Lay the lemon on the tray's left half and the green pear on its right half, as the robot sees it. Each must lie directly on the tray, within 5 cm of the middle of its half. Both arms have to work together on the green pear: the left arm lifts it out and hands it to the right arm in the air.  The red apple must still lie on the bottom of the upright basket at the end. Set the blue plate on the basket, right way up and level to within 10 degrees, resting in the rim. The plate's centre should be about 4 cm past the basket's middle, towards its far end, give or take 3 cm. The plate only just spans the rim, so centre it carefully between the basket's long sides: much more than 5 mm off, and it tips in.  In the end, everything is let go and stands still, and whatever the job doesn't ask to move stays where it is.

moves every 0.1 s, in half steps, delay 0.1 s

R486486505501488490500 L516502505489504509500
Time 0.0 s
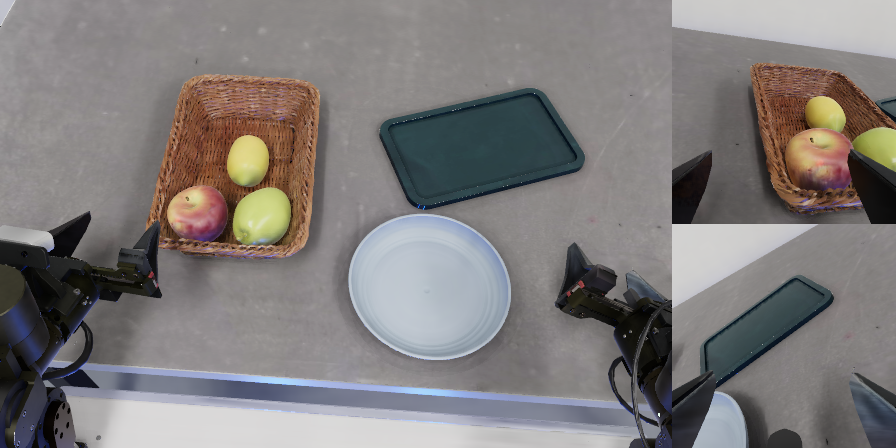C557 R579652339491529595586551493085 L446648349528523593595481476085

R472470508505476482500 L533502510477506518500
R461454511508468475500 L537488513478506524500
R459450513510466473500 L533474518484506523500
R459454513510466473500 L533480516482506523500
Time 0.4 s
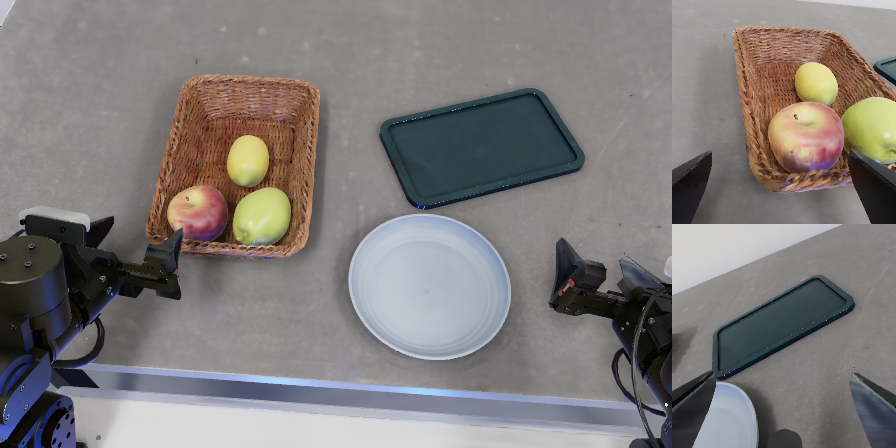C557 R574647340482530594591541505085 L452652350530542586596487474085

R459456513510464473500 L535484516478506524500
R457456515512464473500 L533488514476506524500
R457456515514464473500 L533490514476508524500
R457458517516464475500 L535490514476508524500
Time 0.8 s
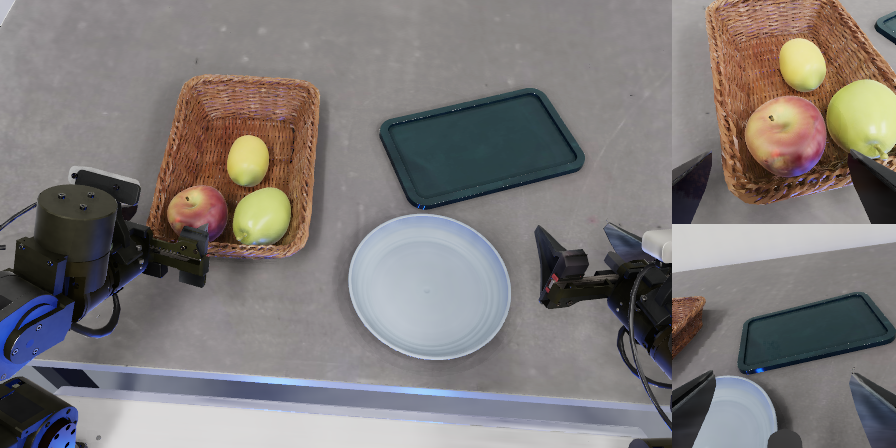C557 R568641343469530590593527523085 L458651352526558577595496470085

R459458519516464477500 L537490513475508522500
R459460519516464477500 L537490511475506522500
R459460521518466477500 L537492511473506522500
R459464521520466477500 L537494511474508524500
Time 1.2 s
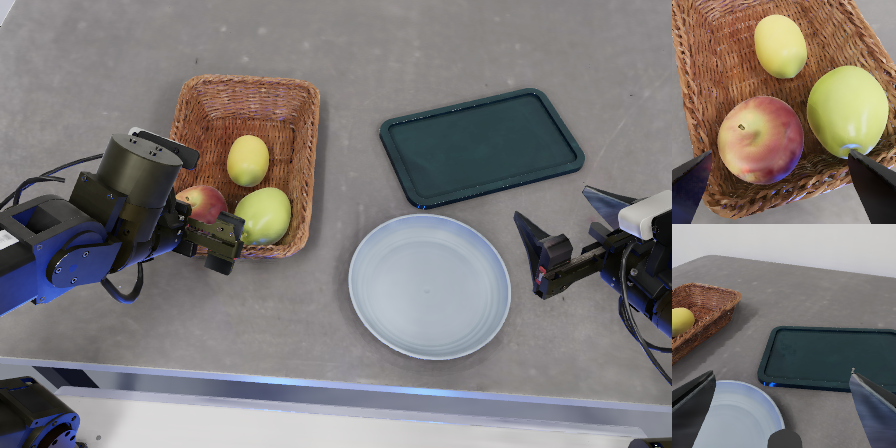C557 R560633347453528583588508547085 L466652354519576562593506464085

R457466521521464479500 L535494510474508524500
R458468523521464479500 L535494510472508524500
R458470523523464480500 L535494510471508522500
R473482514515478489500 L522494504483504513500
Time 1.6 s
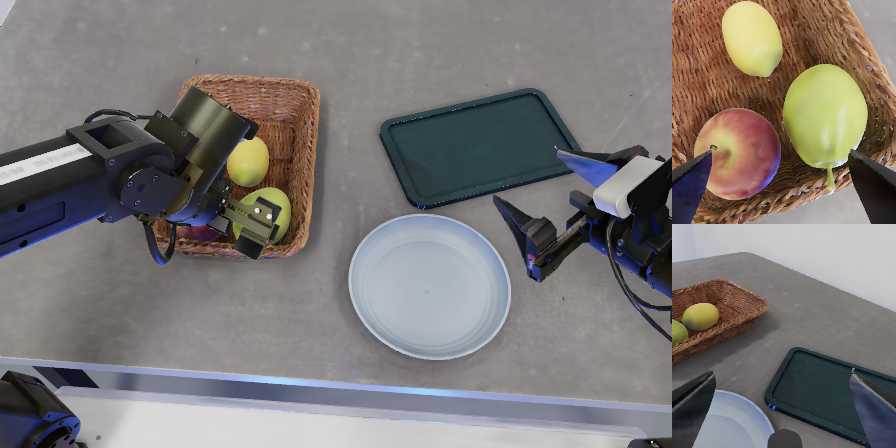C557 R553628351440527575576490564085 L473652356509589545589513457085

R475484512515480491500 L520496503485504513500
R475484514515478489500 L524494506483506513500
R473482516515476489500 L527494508483506513500
R482488507510484493500 L514494503489504509500
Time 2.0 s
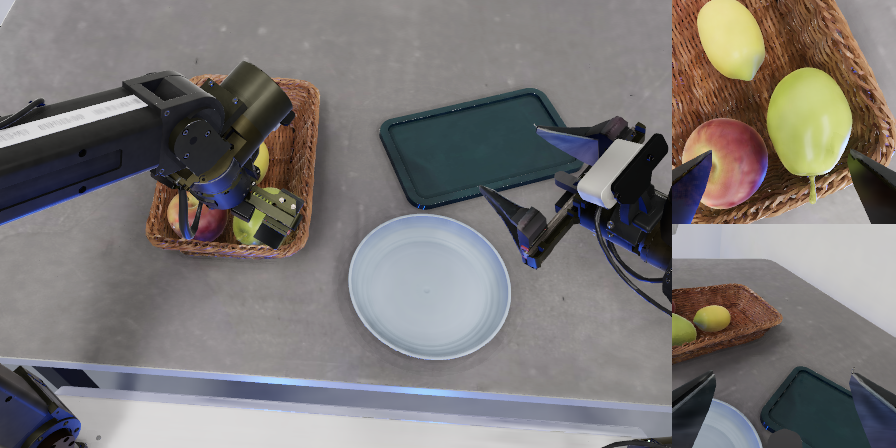C557 R550626354433525570567480571085 L477652357502593536587516453085

R484492505508488495500 L514494501490504507500
R484492507508488495500 L516494501490504507500
R483490509508486495500 L518494503490504507500
R482490507508486495500 L518494503491504509500
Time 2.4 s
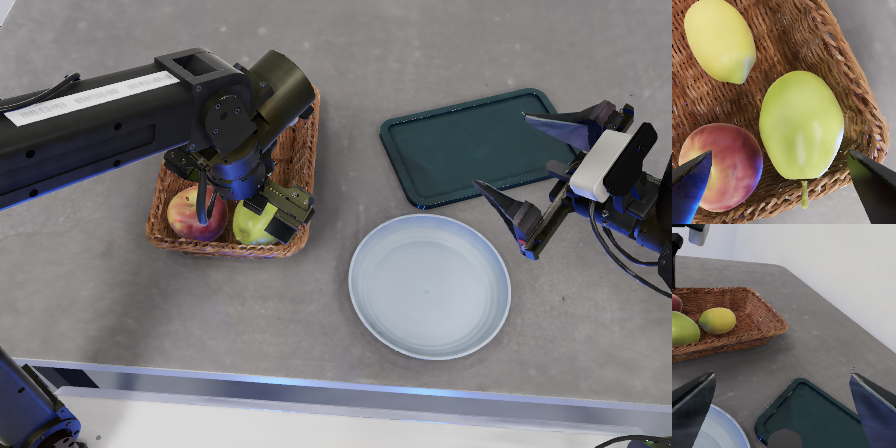C557 R547624356429525565560473575085 L479652358497596529585518450085

R482490505508486495500 L518496503491504509500
R484490505508486495500 L516496501490504507500
R488494503504490496500 L508494501494502504500
R492498501 L506494500
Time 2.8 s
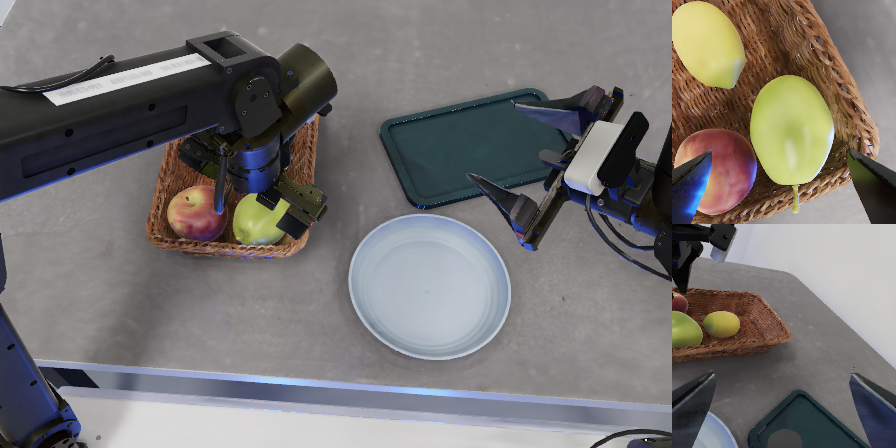C557 R545623358425524562554468578085 L481652358493597524583519448085

R496502498 L506494500
R496502498 L506496502
R496500498 L506496502
R496500498 L506494502
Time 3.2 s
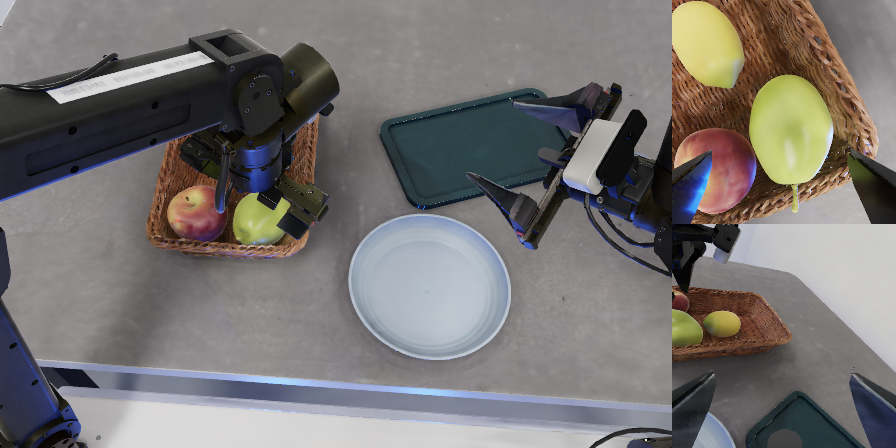C557 R545622358425524561552466578085 L482652358492597523583519447085

R496502498 L504494502
R496502498 L504494502
R496500498 L506494502
R496500498 L506494502
R496502498 L506494502
R496500498 L506494502
R496500498 L506494502
R496502498 L502496502
R496500498 L502498500
R496500498
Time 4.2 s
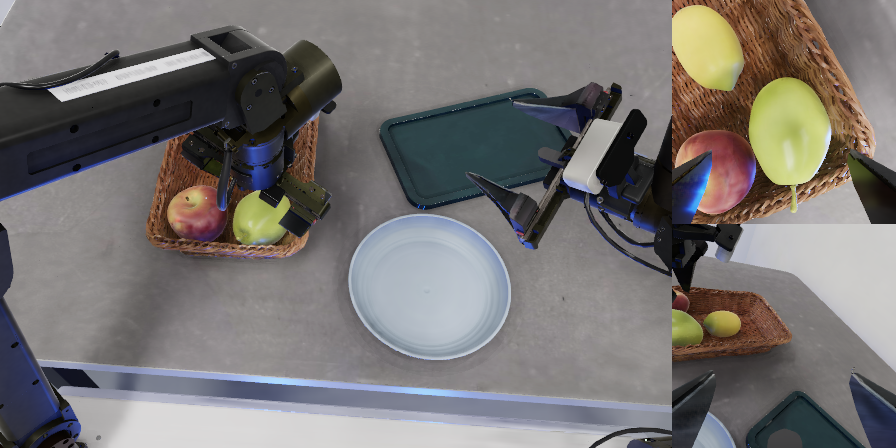C557 R545622358425525561552466578085 L482651359492597523583519447085

R496500498
R496500498 L500520502494508496491
R496500498 L500540504489518493491
R496500498 L500552506491516493494
R496500498 L503552510498510496500
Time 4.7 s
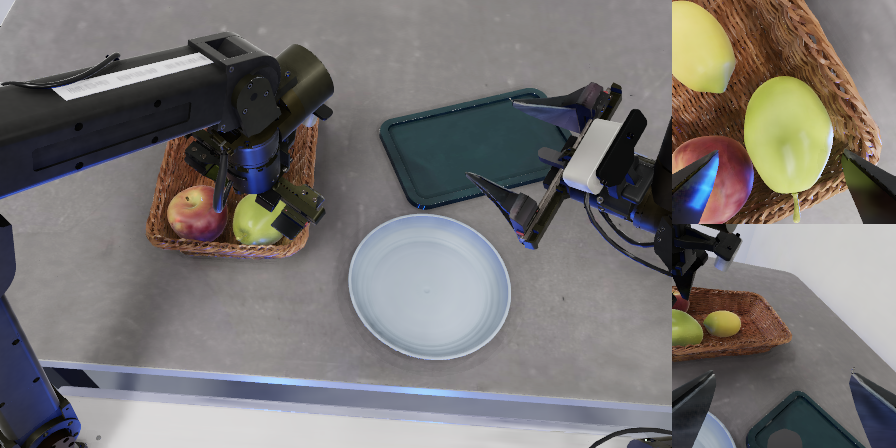C557 R545622358425525561552466578085 L482656359495598520580515442077

R496502498 L503544512
L503538512
L501530510
L500524506
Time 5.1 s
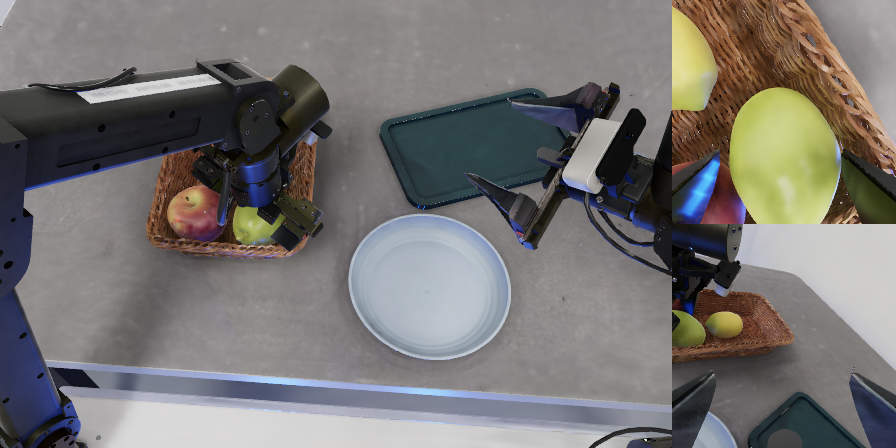C557 R544622358424525560552466579085 L482664360497598519579514440076

L500514504500502498471
L500506502500502498471
L500504502498500500481
L500504502500500500482
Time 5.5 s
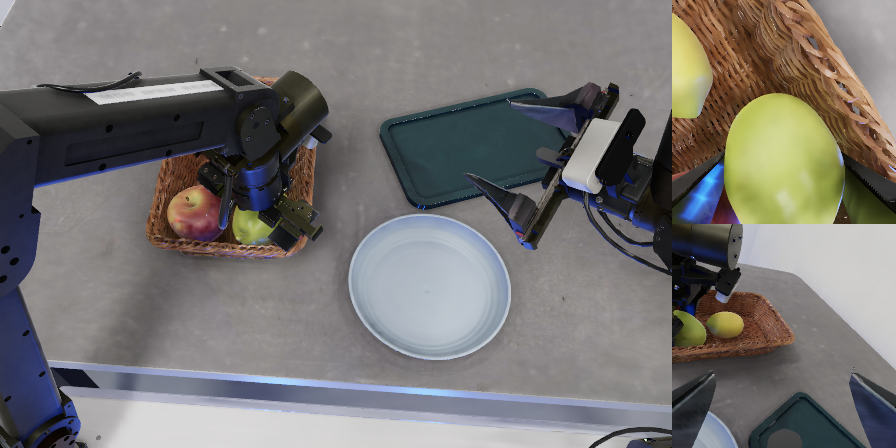C557 R544623358424525560552467579085 L482666361497598519579514440065

L498504500500500500483
L500504502500500500483
L500476502
L498448502
L498422500
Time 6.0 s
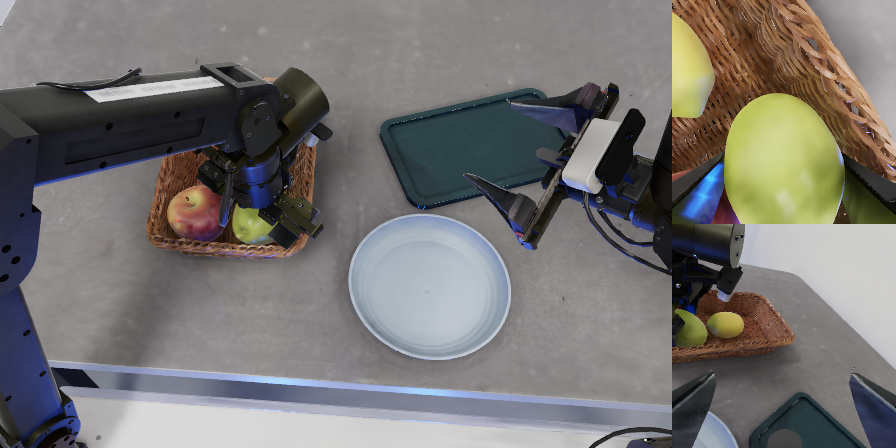C557 R544623358424525560552467579085 L482664361497598519579514440065

L498412498
L496416496
L496426494
L495458492
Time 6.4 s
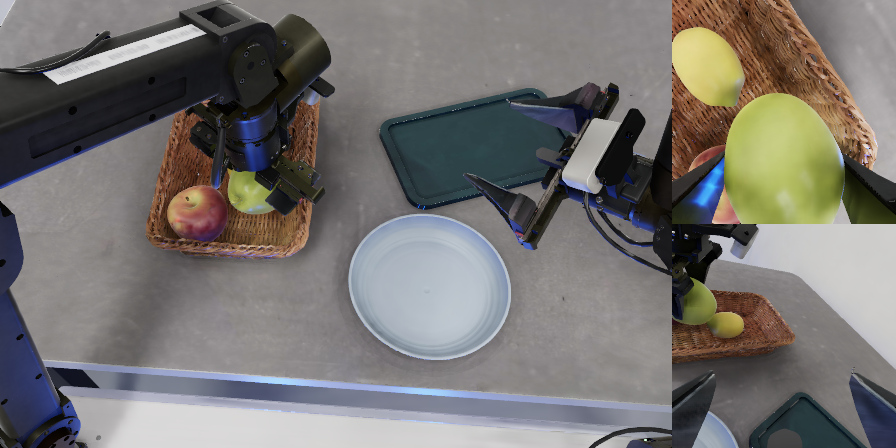C557 R544623358424525560552467579085 L483648362497598520579514440065

L496484494
L498498496
hold
hold
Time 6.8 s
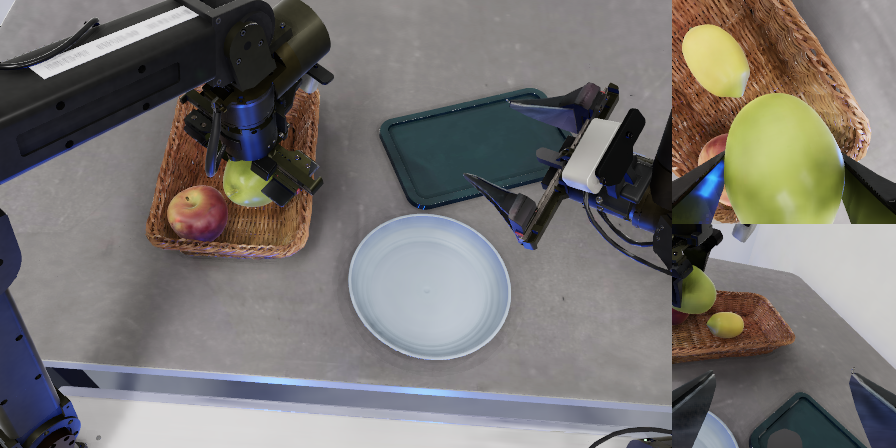C557 R544623358424525560552467579085 L482644361496598519579514440065

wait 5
R489502511512490499500 L517492509497506486490
R477506520526480496500 L535486518494510476490
R472506524534474494500 L546484523492512468490
R471502522538472493500 L548490521490514467490
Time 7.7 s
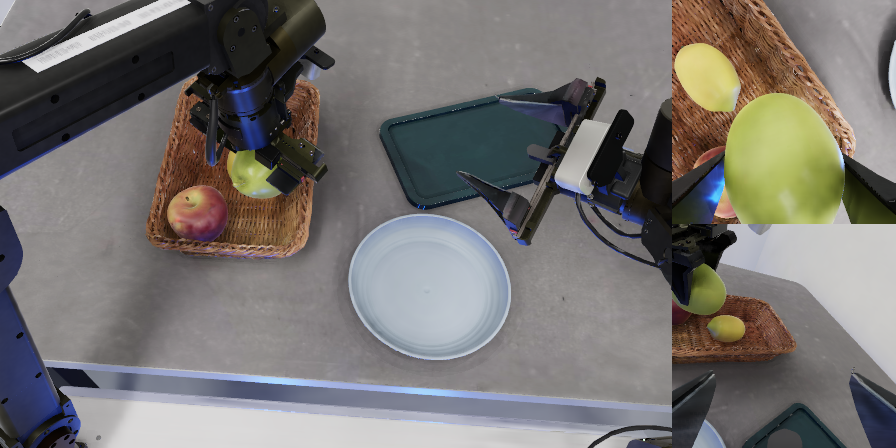C557 R541624360420521556545460580085 L486642363507598517578505438065

R471500522538472493500 L548490521488514467490
R471498522540472493500 L550488521490516467490
R471500522537472491500 L550488521490516467490
R473500522537472491500 L550488521490516467490
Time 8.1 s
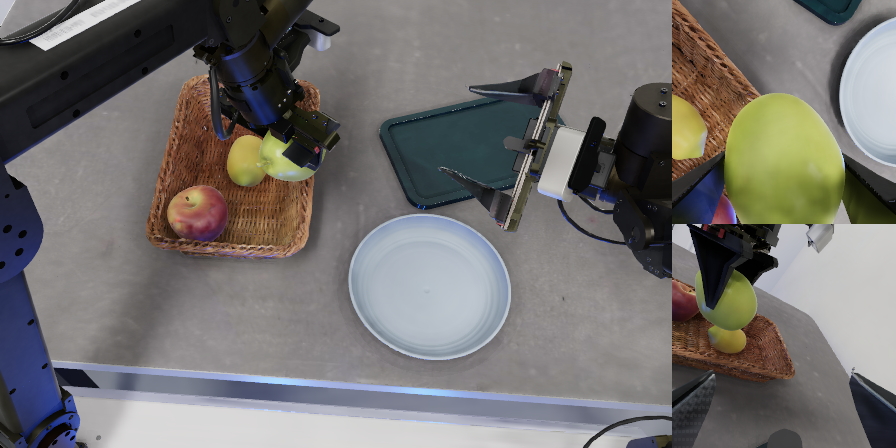C557 R536626365411514544529442576085 L495640367528595509572485432065

R473502520538472493500 L550488521490516465490
R473506520538474493500 L549488519490516465490
R473506518534476494500 L545488519492514467490
R477504516528478494500 L539488517492512472490
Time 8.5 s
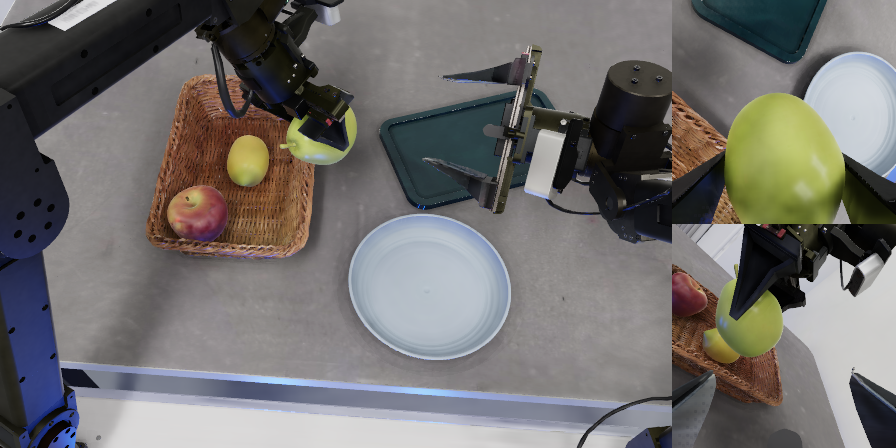C557 R531627369405509530514425565085 L503637371548588500561466429065

R483506513522482494500 L533490514494510476490
R490506507512490497500 L521496507495508484490
R492508505510492497500 L516496505497506488490
R490506507510492497500 L517496507497506488490
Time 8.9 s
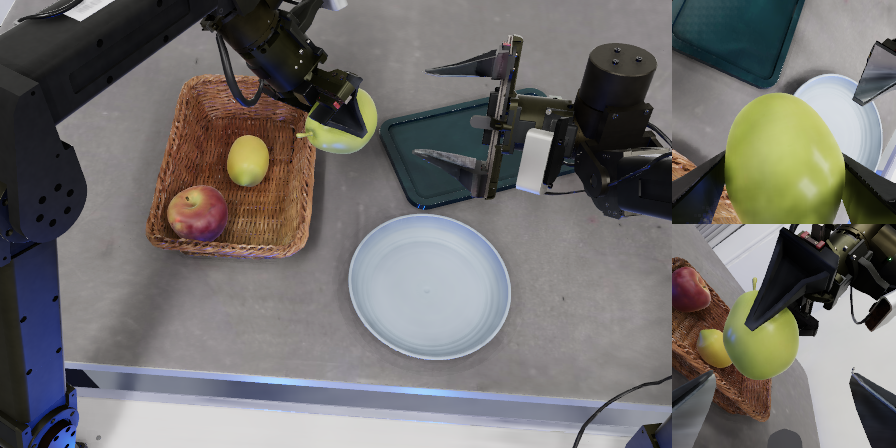C557 R528627372403508522506417556085 L508635373558581495554457428065

R491506509510490497500 L519498509497506486490
R490508507508490497500 L517498509495506486490
R492510507508492497500 L517498509497506486490
R492510507508492497500 L517496507497506488490
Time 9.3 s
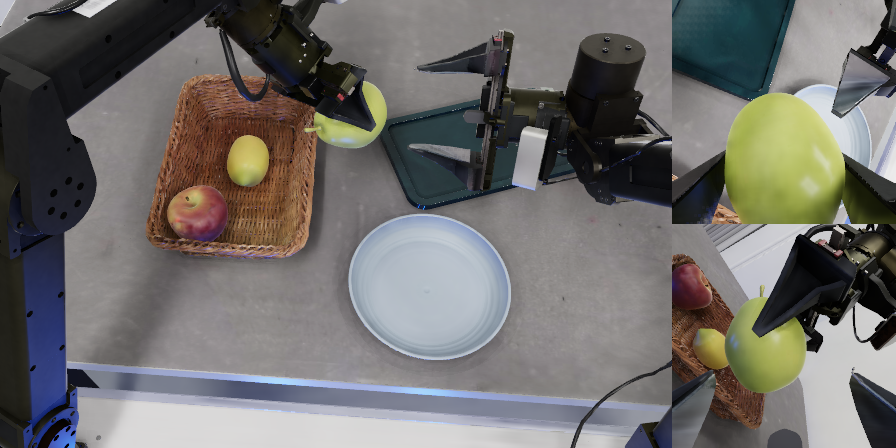C557 R526628373402508517502414550085 L511635375563577492550452427065

R494508504504494498500 L514498505497506490490
R496506500 L508500503498504494490
R498506500 L502504500
R500506500 L500504500
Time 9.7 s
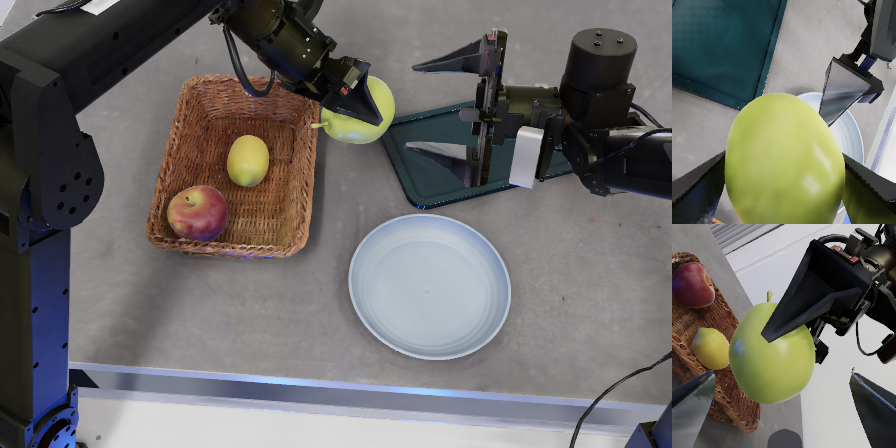C557 R525628374401508514499411546085 L513634376566574490546449427065

R500506500
R500506500 L502504500
R500506500 L502504500
R500506500
R500504500 L502504500
L502504500
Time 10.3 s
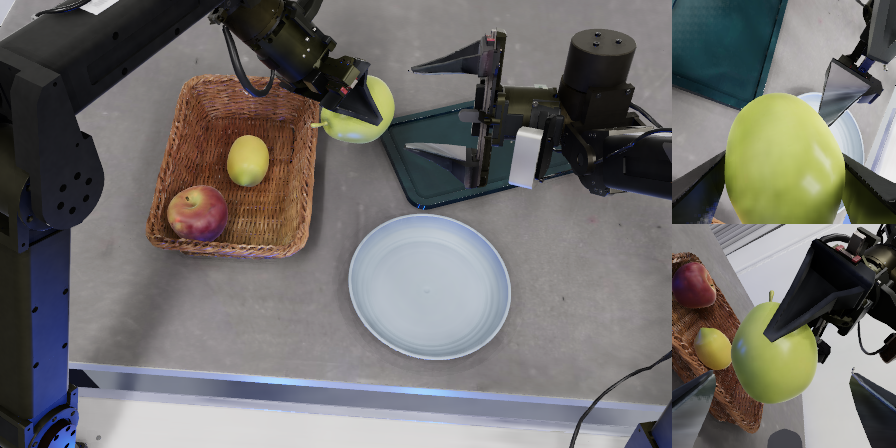C557 R525629374401508514499412547085 L513634376566574490546449427065

L502504500
hold
hold
hold
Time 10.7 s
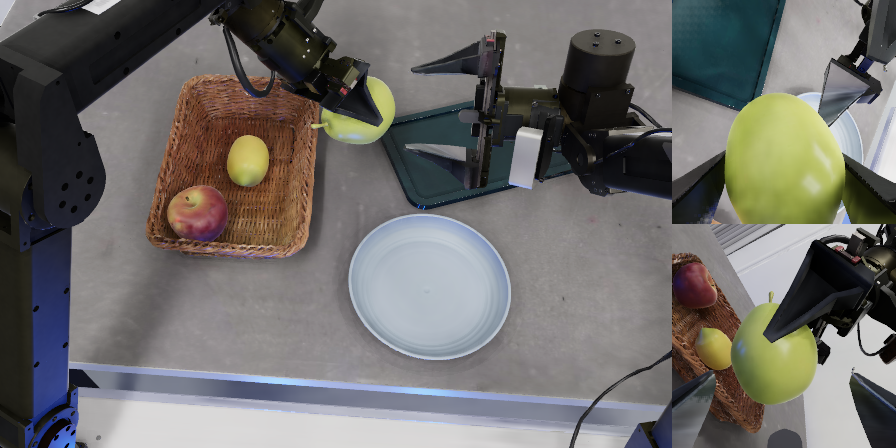C557 R525629374401509514499412547085 L513634376567574489545449427065

hold
R480508503
R460516507
R453514511
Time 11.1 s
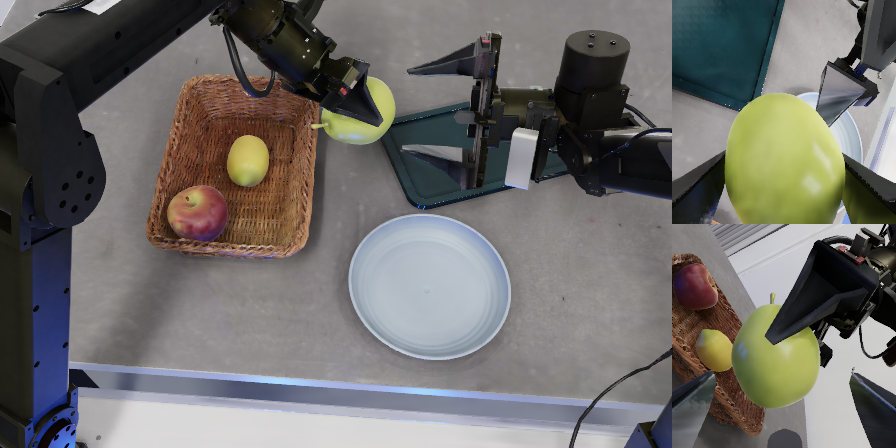C557 R523630374401509513498412548085 L513634376567573489545448427065

R459506513
R467502512
R477502510
R482500507
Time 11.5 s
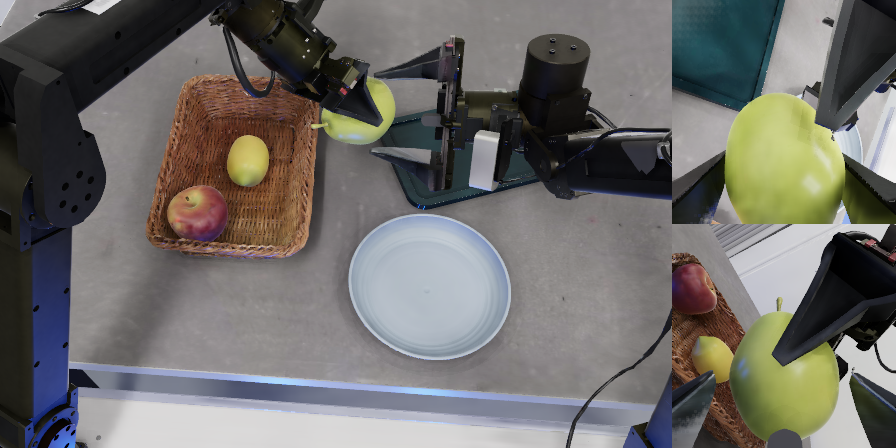C557 R515632375401509512498412547085 L513634376567573489545448427065

R484500507
R484500507
R484502507
R484500507
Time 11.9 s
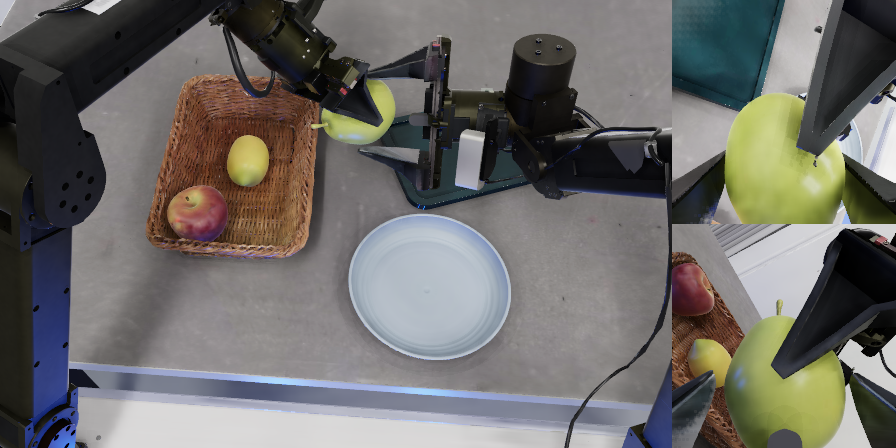C557 R512632375401509512498412547085 L513634376567573489545448427065

R484500507
R490500507
R496500504500504500468
R498498504500504500468
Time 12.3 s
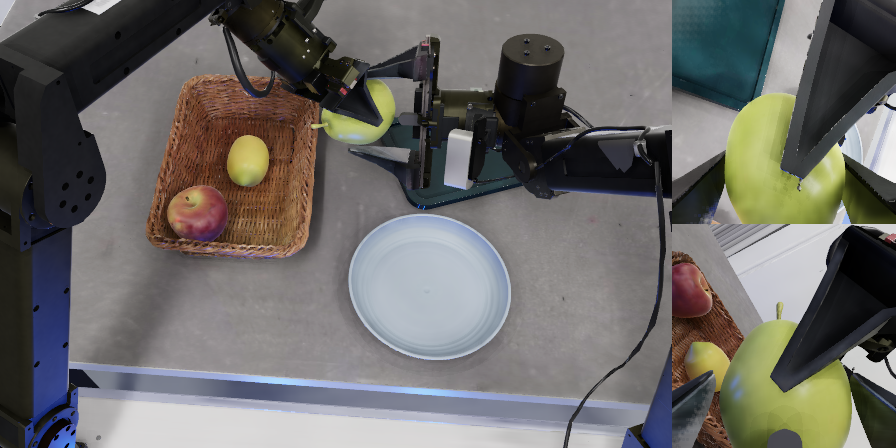C557 R509632376401509513498412547079 L513634376567574489545448427065

R500500504500502500481
R500500502500502500482
R500500502500502500482
R500500502500502500483
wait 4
L500500500500500500521
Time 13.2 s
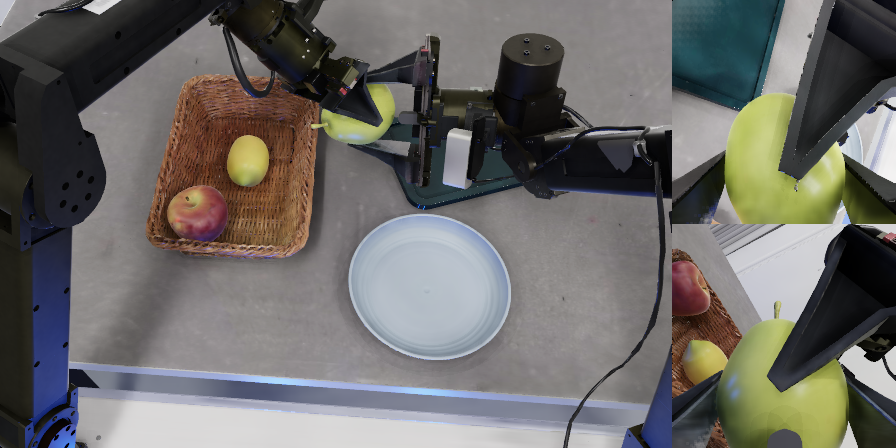C557 R509632376401509513499412547071 L513634376567573489545448427065

L500500500500500500521
L500500498500500500515
hold
hold
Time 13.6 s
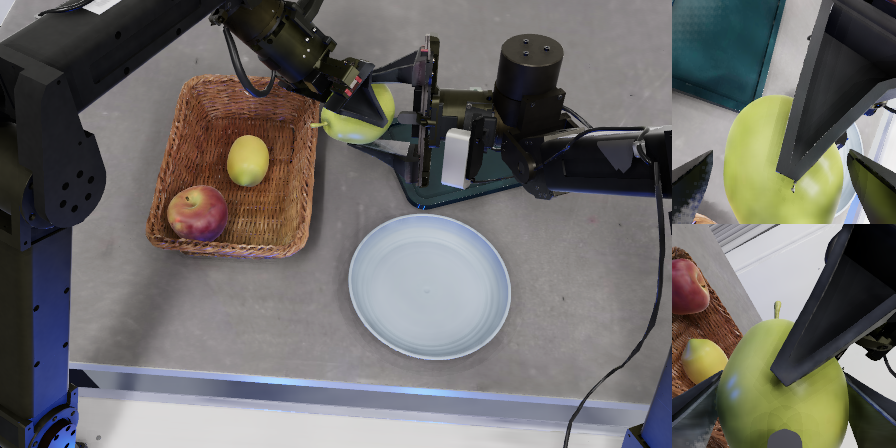C557 R509632376401509514499412547071 L513634376567573490545449427084

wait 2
R520516499498500500490 L486484499
R538536497 L472470502
R553536510486508497490 L458460505
R560528524475514492490 L454460505502496502500
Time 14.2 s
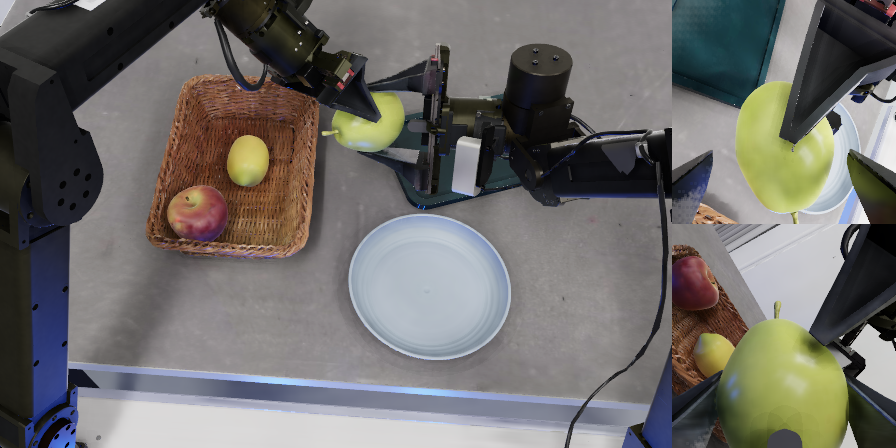C557 R512635376401509514499413548071 L511632376567573489545448427084

R558520528467518490490 L452480501505486508500
R558518530463520491490 L452496501507478512500
R556518532463522491490 L456516507509472515500
R556518532461522491490 L463528511511468515500
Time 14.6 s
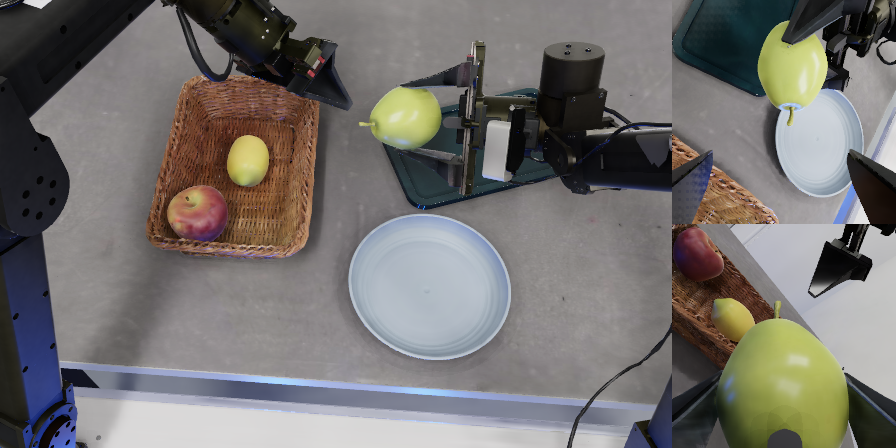C557 R523640381404517522501423564071 L503627376566575495551451429084

R556518532461522489490 L467530512511468515500
R556518530461522489490 L471528512513468515500
R556520528461522489490 L473528512513468515500
R556520528461520491490 L473528512511466517500
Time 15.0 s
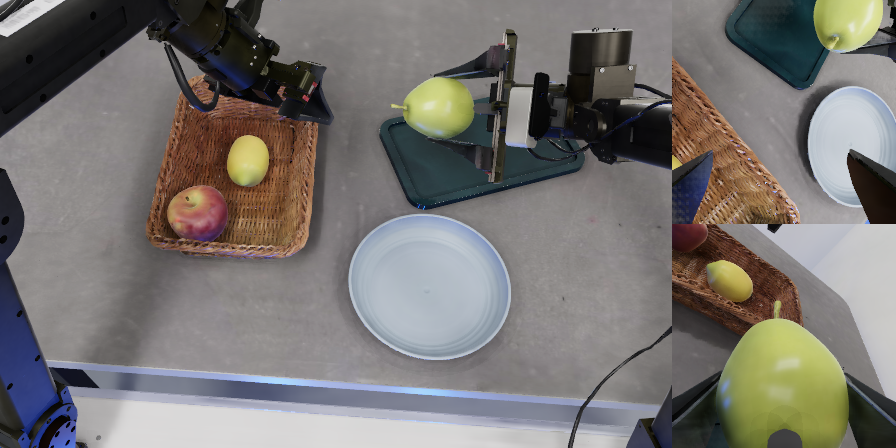C557 R536643388410531531508442581071 L496634376556582513569462439084

R556522528459522491490 L471526512513466515500
R556522526459522491490 L469526510513466515500
R554522526459520491490 L469524512513466515500
R556522526459520491490 L469526512513466515500
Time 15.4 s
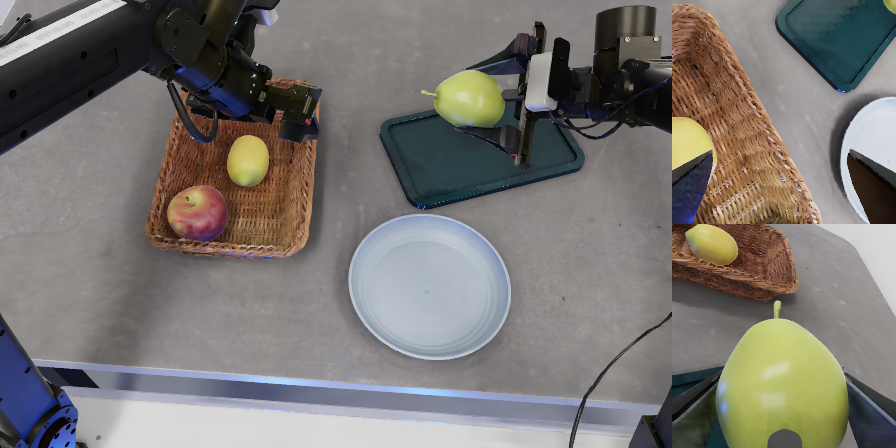C557 R546646394417545534517462591071 L490640376544585528583473452084

R558522524459522491490 L469526512513466515500
R558522522461522491490 L469524512513466515500
R558526524461520491490 L469522510513466515500
R560530524459520491490 L467524510513466515500
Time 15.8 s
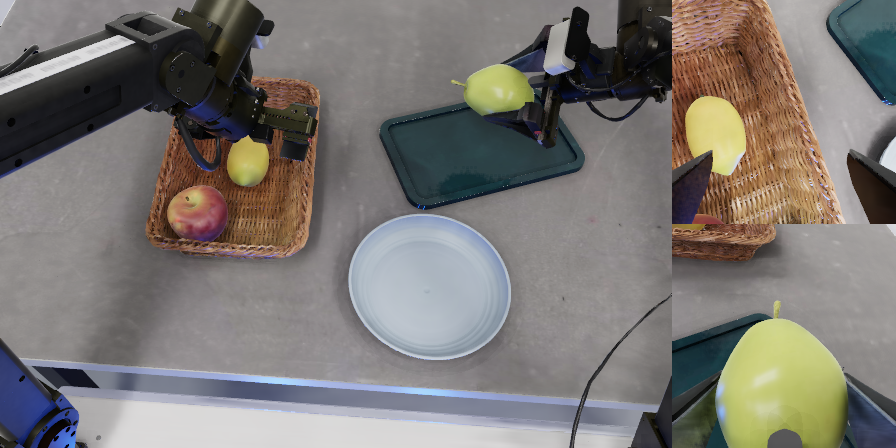C557 R557649400426558533529483594071 L485646376529587540593484467084

R553536518463518493490 L469522510513468513500
R545534513470514494490 L471516510511472511500
R533530510478512496490 L477510510511476509500
R520518505486506497490 L483504509509484507500
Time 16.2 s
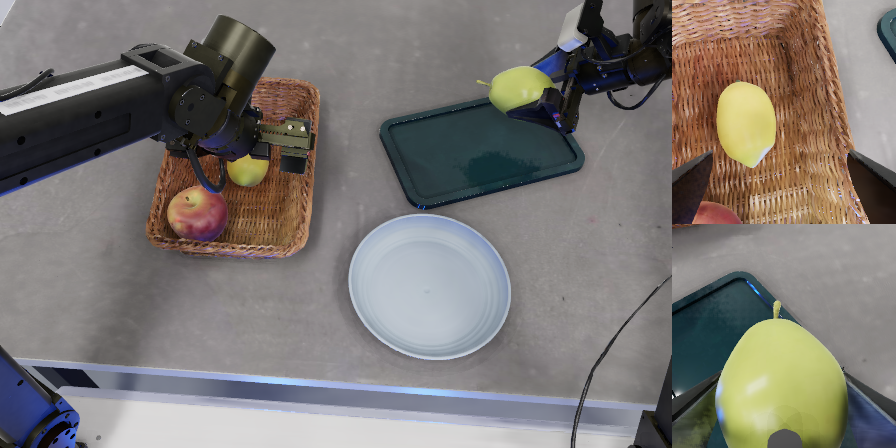C557 R567655405432568529539500592071 L481650376515587548598493482084

R514516503490504499490 L484504507509486507500
R512518503492502501490 L484504507506486506500
R512522503492502501490 L484504505506486506500
R510520501494502498490 L486504507506488506500
